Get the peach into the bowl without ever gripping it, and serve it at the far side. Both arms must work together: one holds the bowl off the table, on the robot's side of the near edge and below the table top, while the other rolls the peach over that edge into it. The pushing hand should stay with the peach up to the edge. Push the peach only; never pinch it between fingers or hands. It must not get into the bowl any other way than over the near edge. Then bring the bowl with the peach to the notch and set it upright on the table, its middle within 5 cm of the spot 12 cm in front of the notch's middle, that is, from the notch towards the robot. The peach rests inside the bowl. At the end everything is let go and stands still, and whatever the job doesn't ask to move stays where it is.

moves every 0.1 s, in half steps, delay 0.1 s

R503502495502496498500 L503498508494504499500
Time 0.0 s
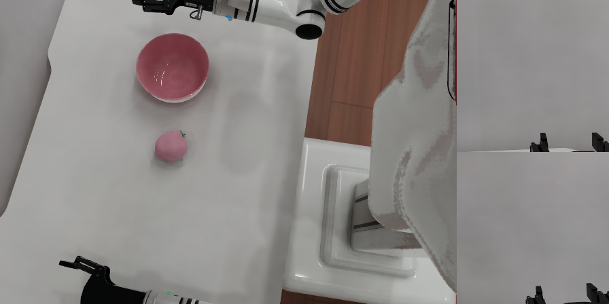C575 R458657374402492517517492598062e565617358 L431664238402503521522502598062e540616212

R509504490503492493500 L508496513488510498500
R516506485506488489500 L516496522479516497494
R519506479508484487500 L519496527473520496494
R520506476508482485493 L522492533471522495492
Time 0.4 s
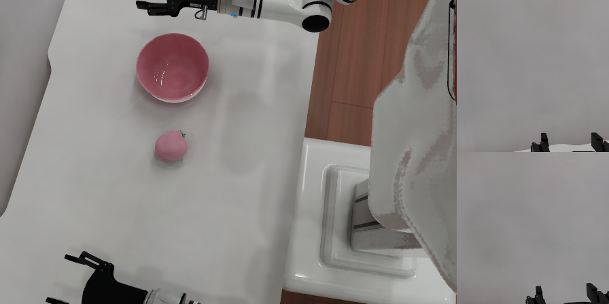C575 R460658372401497510510488599062e571616364 L433663241405507529530513595059e543615205

R522508476508482485493 L522490533471522495495
R522508476510482486492 L522492533471524495493
R522508476510482486500 L522494533471524495495
R522508476508484485495 L521494531471522495493
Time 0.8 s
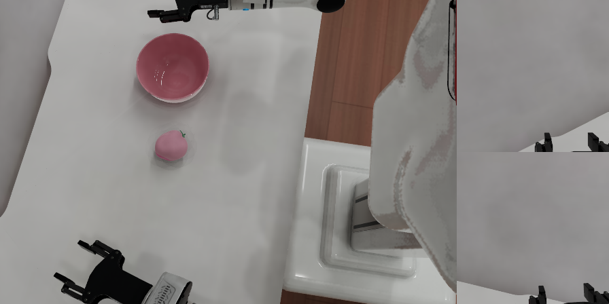C575 R464660367400507498496481598054e579611374 L437662248411518541545532583050e547612194

R522508476510484484500 L521492531471522495495
R520508476510482484495 L519490529471522497493
R521508478508482485500 L519490529471522497495
R522508476508482485494 L519492531469522495493
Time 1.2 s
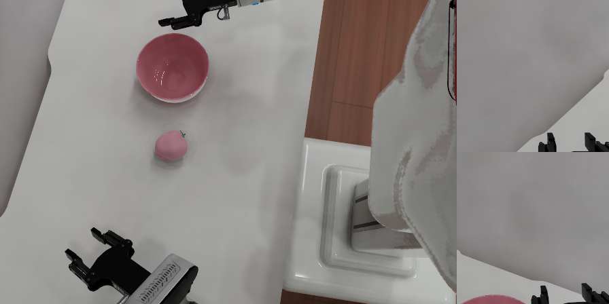C575 R469661362403519487482476595049e583605382 L442661255419531550559547566042e548608188

R524510476510482484500 L519490529469522495495
R522510476510482484495 L519488529471522497493
R522508476510482486500 L517488532471522497495
R522506476510482486500 L518490534469522497493
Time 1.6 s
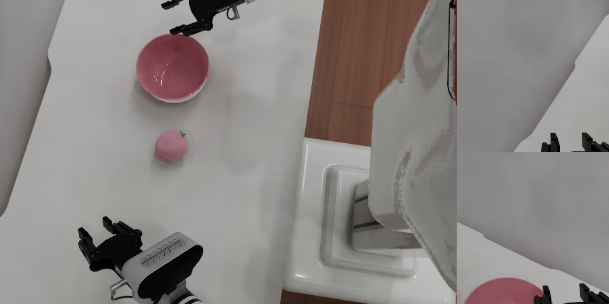C575 R473663358408531476468473591043e584598388 L446660261429546554570557544034e546605185

R522508476508482485500 L517488532469522497495
R522508476508482485500 L517488532471524497493
R522508476510482484500 L515488530471526499495
R522508476510482484500 L519492531474528500500e443470499
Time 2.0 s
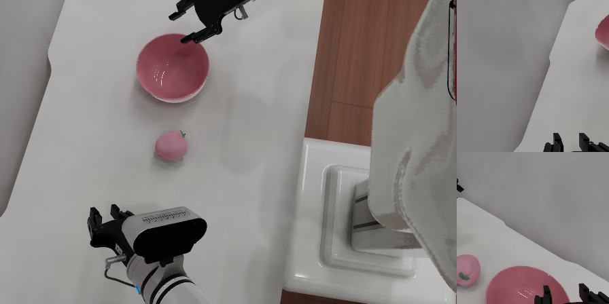C575 R478665353415542467454472584042e582591394 L450658268439559553576562519026e538602185

R520508476510482486500 L519492531476528500500e444466503
R523508478510482486500 L519492529478530500500
R523508478510482484500 L517490530480532501500
R523508478510482484500 L517494528480532501500
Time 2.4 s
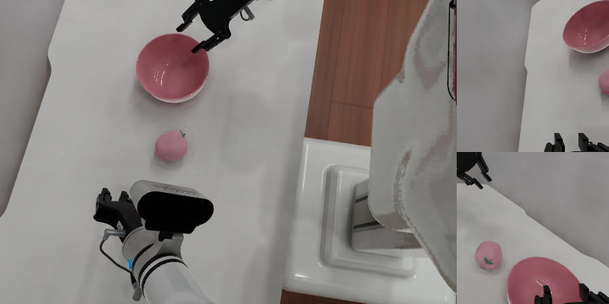C575 R482667348425553461441472575042e577583398 L454657274451568554577563491025e525594185

R522508476510482486500 L516494526482534501500
R523508478510484486500 L516492526482534501500
R523508478508484485500 L512492524482532501500
R514504488505490491500 L507496517490518500500
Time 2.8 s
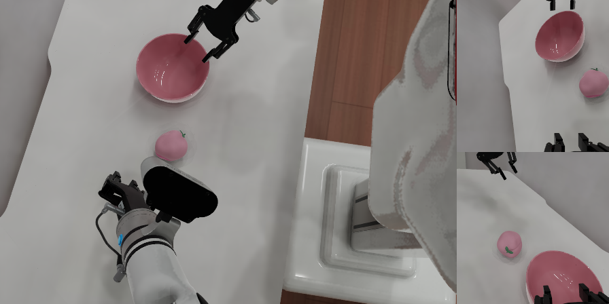C575 R487668344436563456429475566042e570576400 L458655280464575555571560464025e514584187

R511504492505492493500 L506496511490514500500
R514506489505490491500 L512500512488520500500
R510502488505490493500 L509494517490520500500
R507502495503494495500 L503498508494510499500
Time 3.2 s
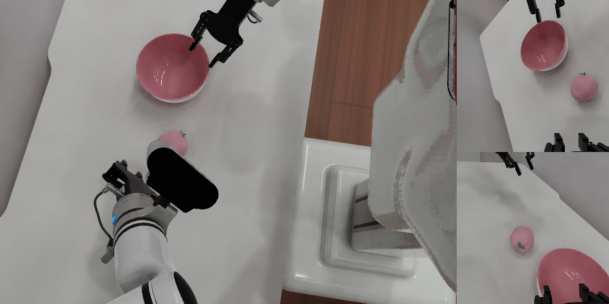C575 R489669341443568454423477560042e563571401 L461655283472579554565557450025e508578191

R507504495503496495500 L503498506494510501500
R507504495503496495500 L507500507492514501500
R507502493501496496500 L506498511492514499500
R507502495503494495500 L506498511492514499500
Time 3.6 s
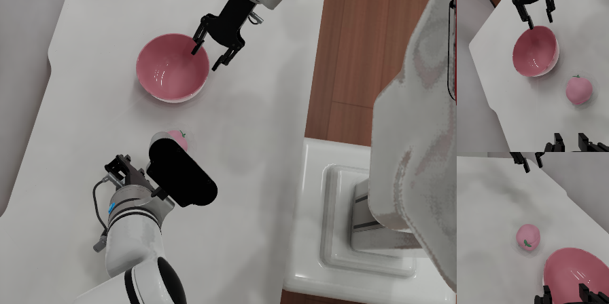C575 R490670340447571454421478557042e560568400 L462654285476582552560555441025e506576194

R507502495503494495500 L506498511494512501500
R504500497 L505500505
hold
hold
